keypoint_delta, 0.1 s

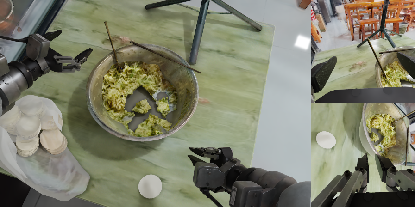R 84 669 222, -46 68 57, 12 -58 80, 18. L -206 631 519, 55 29 79, 82 0 -57, 100. Camera 864, 0 89 46, 100 0 0

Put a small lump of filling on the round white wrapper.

R494501527500505488488510480
